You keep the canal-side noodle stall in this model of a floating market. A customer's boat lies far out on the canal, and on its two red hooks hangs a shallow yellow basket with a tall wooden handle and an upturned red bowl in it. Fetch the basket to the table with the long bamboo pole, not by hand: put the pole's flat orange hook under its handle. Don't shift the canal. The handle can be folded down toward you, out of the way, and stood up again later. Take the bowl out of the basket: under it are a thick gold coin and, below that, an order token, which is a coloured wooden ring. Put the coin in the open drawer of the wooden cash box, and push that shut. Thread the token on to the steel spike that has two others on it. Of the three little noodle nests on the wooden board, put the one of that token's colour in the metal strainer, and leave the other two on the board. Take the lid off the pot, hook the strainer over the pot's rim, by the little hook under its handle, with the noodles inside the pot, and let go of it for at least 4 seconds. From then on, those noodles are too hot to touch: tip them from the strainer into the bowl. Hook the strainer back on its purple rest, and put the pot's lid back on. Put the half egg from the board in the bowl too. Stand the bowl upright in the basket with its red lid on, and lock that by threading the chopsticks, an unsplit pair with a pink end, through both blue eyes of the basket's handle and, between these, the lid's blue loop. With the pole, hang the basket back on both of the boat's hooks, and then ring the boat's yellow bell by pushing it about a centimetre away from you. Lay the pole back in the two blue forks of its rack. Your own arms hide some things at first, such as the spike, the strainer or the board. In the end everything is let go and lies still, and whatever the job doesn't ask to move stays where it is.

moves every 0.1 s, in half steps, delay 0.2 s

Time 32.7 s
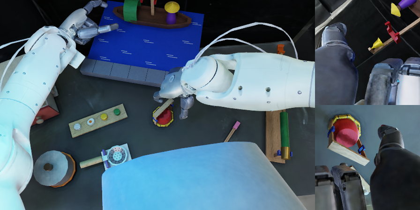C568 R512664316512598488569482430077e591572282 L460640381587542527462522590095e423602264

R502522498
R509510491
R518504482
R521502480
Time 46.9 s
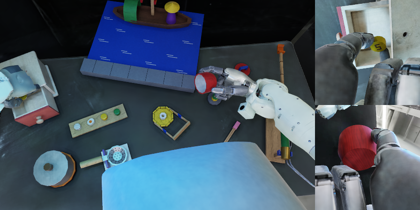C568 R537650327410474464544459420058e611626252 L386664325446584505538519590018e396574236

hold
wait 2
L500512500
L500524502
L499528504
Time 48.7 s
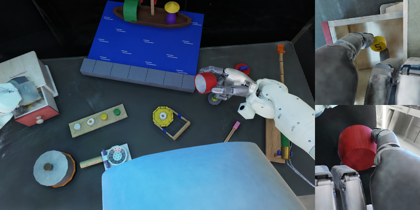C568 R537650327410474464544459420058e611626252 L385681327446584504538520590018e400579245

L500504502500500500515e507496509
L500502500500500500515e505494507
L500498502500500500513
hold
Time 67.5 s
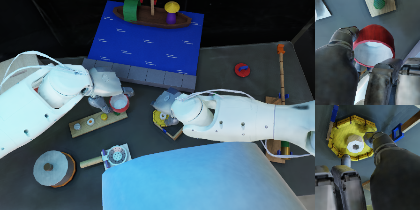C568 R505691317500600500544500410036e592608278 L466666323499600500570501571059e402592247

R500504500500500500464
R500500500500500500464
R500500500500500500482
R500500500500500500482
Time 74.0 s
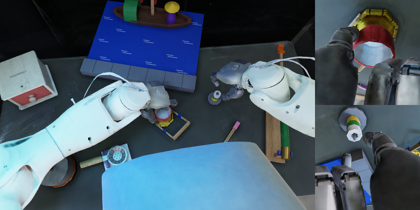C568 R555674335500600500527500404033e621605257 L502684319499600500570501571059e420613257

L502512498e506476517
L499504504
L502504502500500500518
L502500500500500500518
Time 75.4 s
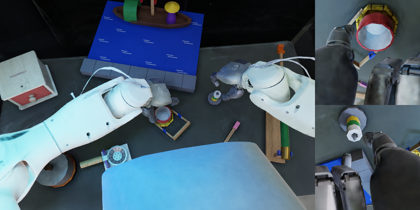C568 R555674335500600500527500404033e621605257 L502672319497600499570503571044e418606260

L500488502e498484504
hold
hold
hold
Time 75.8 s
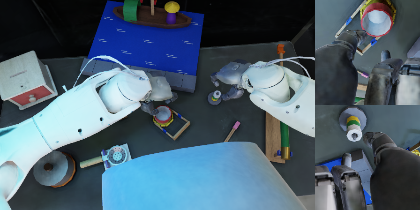C568 R555674335500600500527500404033e621605257 L502668319496600499570503571036e416603259

hold
L494502501499498496500e495506493
L473510503495490489500e481520475
L443524503490480481500e464536453
L407538502487472476500e450546429
L369548498485466476500e445544408
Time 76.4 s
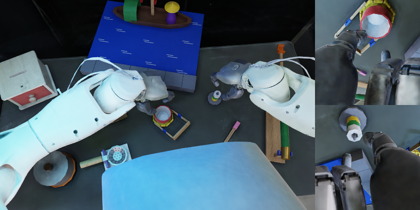C568 R555674335500600500527500404033e621605257 L496669320505600496565499576036e412607253

L338554488488462480500e443534396
L316554475491460489500e444516388
L305548461493464495500e449498391
L313536452496470501500e458482404
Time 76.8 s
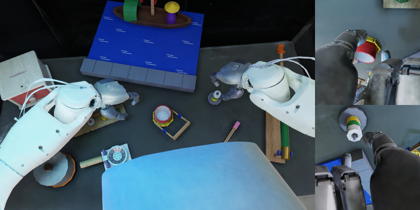C568 R555674335500600500527500404033e621605257 L463680319522597492541498591036e401613234

L337522451497476506500e468474421
L376510460499484508500e477474443
L427504475499492506500e488482468
L473502489e495492489
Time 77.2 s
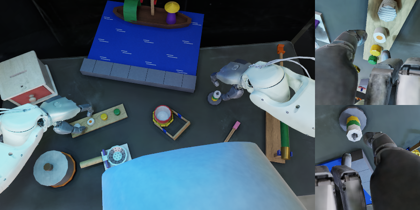C568 R555674335500600500527500404033e621605257 L429684310521598495524500597036e394610218

L497502496
hold
hold
hold
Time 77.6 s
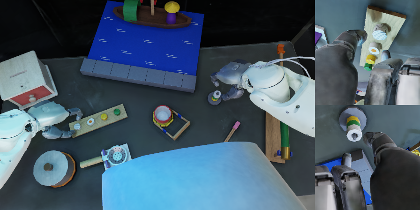C568 R555674335500600500527500404033e621605257 L426685308519598495523501597036e393609216

L500512500
L500524500
L500528498
L500528498
L502516498
L502508498
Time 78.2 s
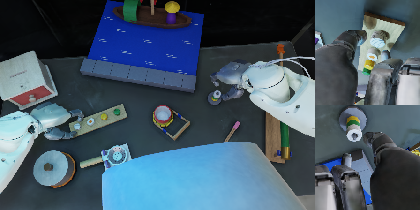C568 R555674335500600500527500404033e621605257 L425690308519598495523501597036e394611216

L500506500
L500504500500500500463
L500502500500500500463
L500500500500500500482
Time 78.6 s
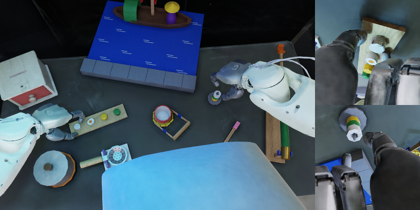C568 R555674335500600500527500404033e621605257 L426691308520598495523501597021e395612216

L500500500500500500482
L500500498500500500482
L500462498
L500422500
L496408501
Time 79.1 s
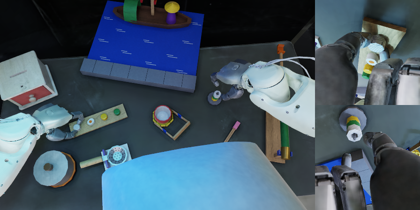C568 R555674335500600500527500404033e621605257 L426688308520598494523501597021e394609216

L496410499
L498416500
L498424500
L498458500
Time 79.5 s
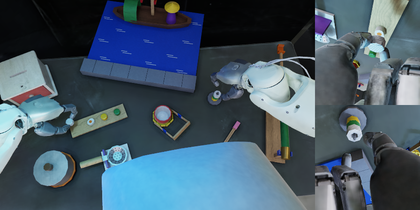C568 R555674335500600500527500404034e621605257 L426669308520598495523501597021e391602212

L500490500
hold
hold
hold
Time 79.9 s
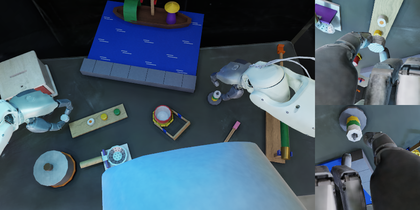C568 R555674335500600500527500404034e621605257 L426664308520598495523500597021e390599211

hold
L506504499e500504500
L527512493498502500490e502512500
L554524485496506499490e506524501
L576534475496506498490e510536499
L591538467496506498490e513546492
L598536460498504498490e518554486
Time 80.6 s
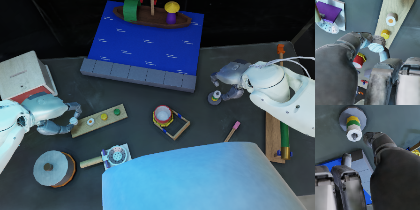C568 R555674335500600500527500404034e621605257 L439669304520598492527502596021e392606210

L597530454499500496490e521558474
L587524449499498496490e525560463
L573514449501494496490e528556453
L555508450502488498490e529548445
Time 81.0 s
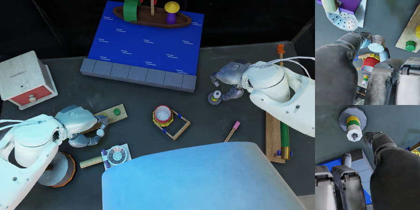C568 R555674335500600500527500404034e621605257 L456674296522597491527502596021e396615206

L538502454502484500490e532542440
L521498458500482502490e532532438
L507496463501480504490e530522441
L496496469501482504490e525512447
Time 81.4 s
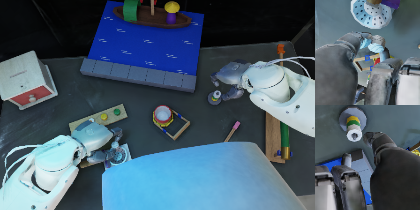C568 R555674335500600500527500404034e621605257 L465674286523597495516501599021e402624195

L493498477499488504490e519508460
L494498487500492502490e511504477
L497498496e503500490
hold
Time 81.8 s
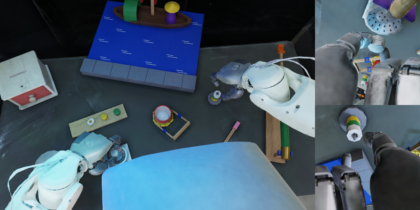C568 R555674335500600500527500404034e621605257 L464674281520598498506501600021e406627186

hold
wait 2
L500512500
L500524500
L500528502e480480518
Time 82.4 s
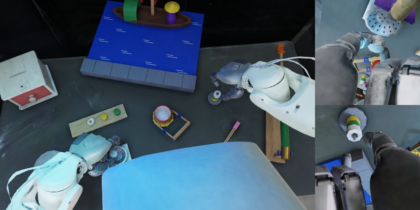C568 R555674335500600500527500404034e621605257 L464675281520598498506501600021e405626186

L500528502e473474523
L496528501
L498526500
L500518500e484482518
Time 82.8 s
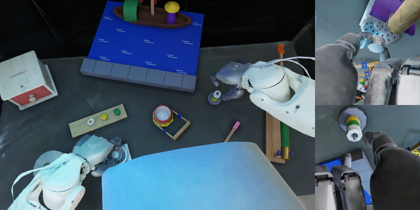C568 R555674335500600500527500404034e621605257 L464681281520598498506501600021e403623188

L500510500e477476521
L496504501500500502516
L498502500500500500516
L500500500500500500514
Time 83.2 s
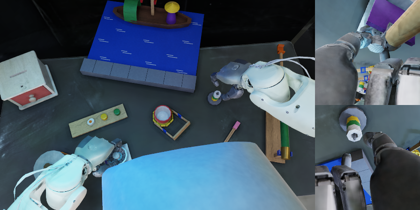C568 R555674335500600500527500404034e621605257 L464683281520598498506501600021e401621191

hold
hold
hold
hold
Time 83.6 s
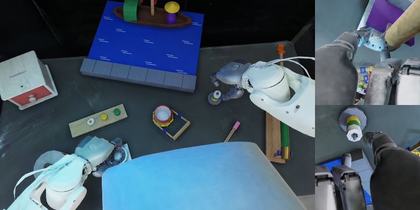C568 R555674335500600500527500404034e621605257 L464683281520598498506501600031e400620191

L500466500
L500432500
L498432500500500500505
L498440500500500500505e483468506
L500468500e487480506
L500492500
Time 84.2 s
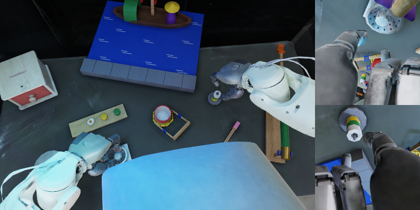C568 R555674335500600500527500404034e621605257 L464669282521598498505501600035e398617191

hold
hold
L498500502e501502496
L491496509501496494500e508510487
L478494515502490484500e518518472
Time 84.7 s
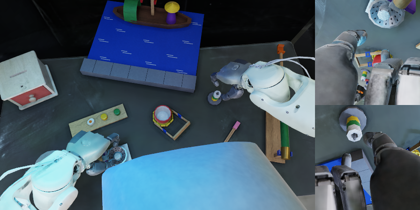C568 R555674335500600500527500404034e621605257 L464668282521598498506501600035e398616190

L464494518501482478500e528526455
L444494515501476478500e537528446
L422496508503474476500e545524435
L402500496503470476500e549518428
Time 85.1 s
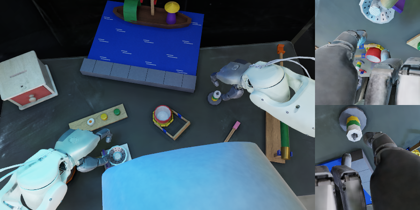C568 R555674335500600500527500404034e621605257 L455666285534594503493499600035e403619182

L384504477501466480500e554510426
L376504460500466486500e554500426
L380504448501468490500e553494432
L394504442501472494500e545488443
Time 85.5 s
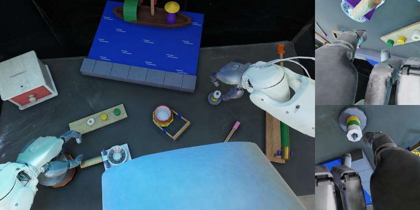C568 R555674335500600500527500404034e621605257 L431666281545588514470500595035e413622168

L420502448501480496500e536488456
L452500466500488498500e521492474
L482500486e509496491
L496500498
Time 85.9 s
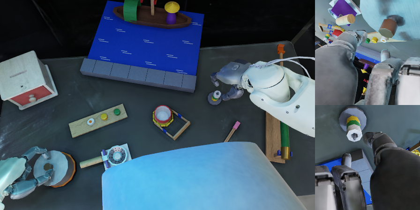C568 R555674335500600500527500404034e621605257 L414667271545587521456501590035e420620159

hold
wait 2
L500512500
L502520500
L502522498
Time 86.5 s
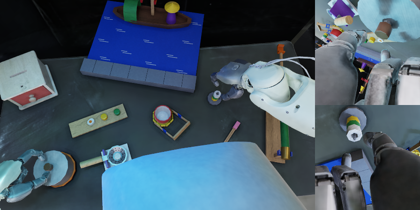C568 R555674335500600500527500404034e621605257 L413668271545587522455501589035e421620158

L500520500
L500518500
L500512500
L500508500
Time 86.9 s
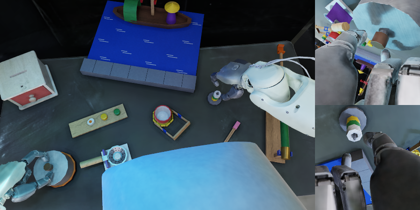C568 R555674335500600500527500404034e621605257 L414672271545587522455501589035e421620159

L500504500500500500463
L500500500500500500463
L500500500500500500481
L500500500500500500481
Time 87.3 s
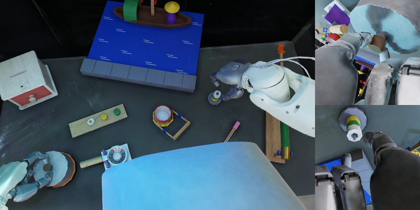C568 R555674335500600500527500404034e621605257 L414673271545587522455501589022e421621159

L500500500500500502481
L500470498
L500440500
L500462500
L500494500
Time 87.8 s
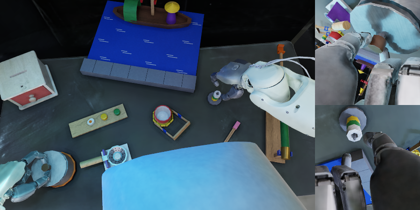C568 R555674335500600500527500404034e621605257 L414666271544587522455500589022e421620158

hold
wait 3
L494502517500500498490e488506515
L480506560501496496490e461518550
L463504602502494496490e439524585
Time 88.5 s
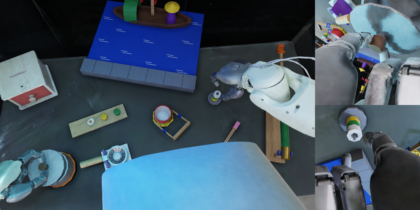C568 R555674335500600500527500404034e621605257 L413666272545587522455501589022e418620162

L446496620502492500490e430516604
L440486611499490504490e437500597
L454482573499492504490e459492565
L480490528e485494526
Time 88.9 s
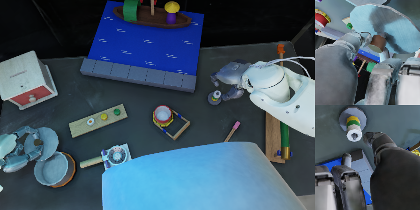C568 R555674335500600500527500404034e621605257 L403666295544586525449501586022e408623176

L497498506
L500500500
hold
hold
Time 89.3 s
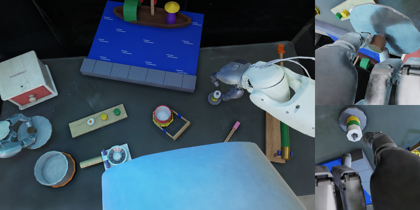C568 R555674335500600500527500404034e621605257 L400665298543587525448501585022e404622182

L490524501500496500490e498500504
L462578497500490498490e495498511
L441614487500486500490e492498515
L450592482500488502490e495498511
L479538491e497500506
L496504499
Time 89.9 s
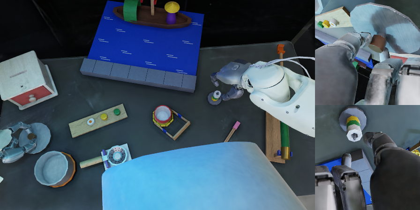C568 R555674335500600500527500404034e621605257 L391684296540587529441501581022e404622184

hold
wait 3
L502512502
L499522504498500500490
L500522502
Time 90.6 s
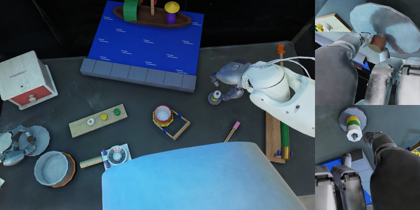C568 R555674335500600500527500404034e621605257 L390685296540587529441501580022e403622184

L500518502
L500512502
L498506500
L498504500498500500519
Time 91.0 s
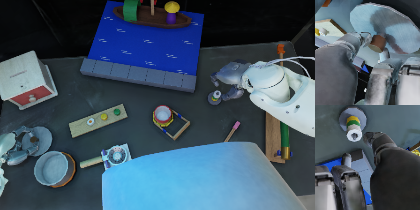C568 R555674335500600500527500404034e621605257 L390689296541587528440501580022e404624186

L500502500498500500519
L500500500500500500516
hold
hold
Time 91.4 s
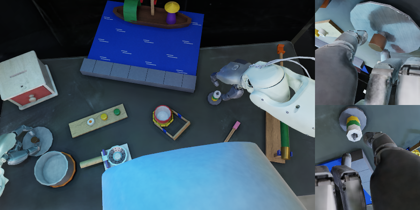C568 R555674335500600500527500404034e621605257 L390689296541587528441502580035e404624186

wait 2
L500466500
L500430500
L500454500
L500492498
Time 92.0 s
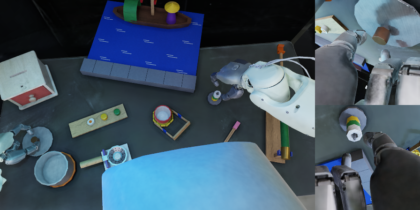C568 R555674335500600500527500404034e621605257 L390682296541587528441502580035e403622185

hold
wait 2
L508498499e502502498
L531488498501504496500e507506491
L559474493501510494500e516512482
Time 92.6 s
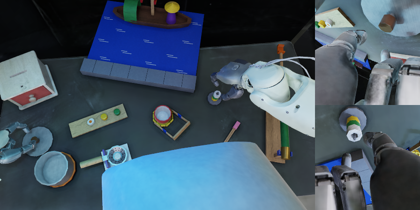C568 R555674335500600500527500404034e621605257 L391681296541587528441502580035e403621183

L580462486501514494500e524516471
L589450479501514496500e531518464
L590440471500514498500e536516458
L586434460500514502500e540514457
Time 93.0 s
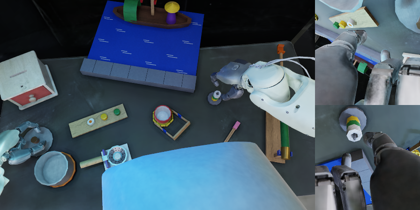C568 R555674335500600500527500404034e621605257 L407672294547585524449504586035e408624178

L578432455499512506500e542512455
L567434452499510510500e542508457
L554440452498508512500e540504459
L542452457498504512500e535500464
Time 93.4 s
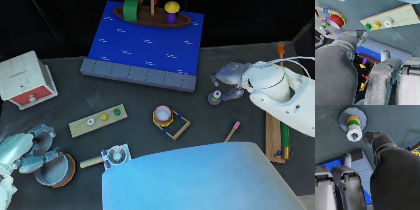C568 R555674335500600500527500404034e621605257 L425657285545587519457502590035e416626169

L529466465499502510500e528500473
L515480480e518500484
L505492493e507498493
L502498498
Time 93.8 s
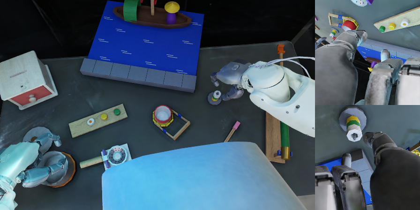C568 R555674335500600500527500404034e621605257 L431650278541590517460501591035e421627164

hold
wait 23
L506512501500500500500e502500498
L520542504500498502500e507502495
L538574505501498504500e513502490
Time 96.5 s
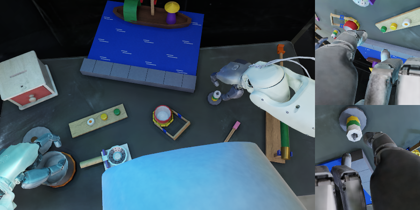C568 R555674335500600500527500404034e621605257 L432650278541590517460501592035e422627163

L557590499503498506500e518500486
L567586492503500504500e518500484
L566568488506502503500e516500488
L545540492e511500491
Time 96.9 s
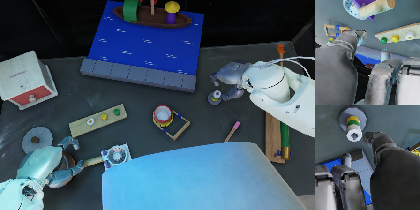C568 R555674335500600500527500404034e621605257 L443667278537591519459497591035e425627161

L519516496e504500497
L502504500
L500500500
hold
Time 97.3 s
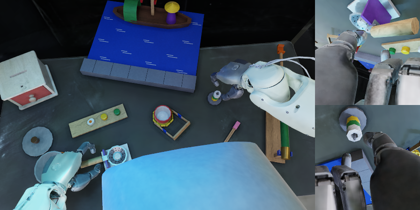C568 R555674335500600500527500404034e621605257 L449673277537591521460495591035e426627160

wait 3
L500512500
L500524500500502498500
L500528498e467482508
L500524498e460476511
L498516498
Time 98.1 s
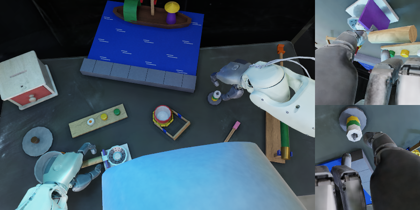C568 R555674335500600500527500404034e621605257 L449676277538590521460495592035e425627161

L500508500
L500504500500500500463e483490506
L500502500502500500463e483490504
L500502500500500500487
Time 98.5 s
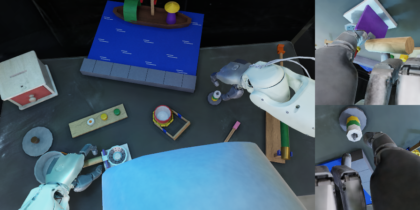C568 R555674335500600500527500404034e621605257 L448679277537590521460495592016e421624162

L500500500500500500487
L500500500500500500487
L502486502
L501470504
L502466512
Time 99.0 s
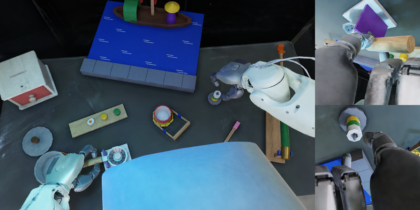C568 R555674335500600500527500404034e621605257 L448678277537590521460495592016e419623163

L501470520e475496521
L495468540e469506538
L489466555
L491470539
